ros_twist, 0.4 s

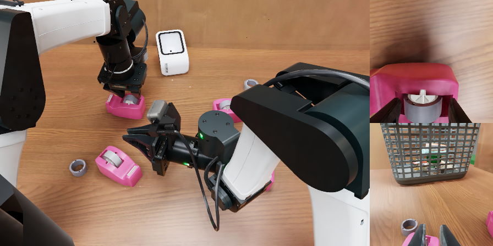R 283 85 121, 28 96 -1, 96 -28 -1, 12. L 459 121 61, 14 -2 -99, -14 -99 0, 40. Camera -22 -31 545, 63 1 -78, 2 -100 0

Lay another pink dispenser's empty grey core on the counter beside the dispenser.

right_twist: {linear: {x: 0.000, y: 0.000, z: 0.000}, angular: {x: 0.00, y: 0.00, z: 0.00}}
right_gripper: {position: 0.012}
left_twist: {linear: {x: 0.000, y: 0.000, z: -0.001}, angular: {x: 0.00, y: 0.00, z: 0.01}}
left_gripper: {position: 0.039}
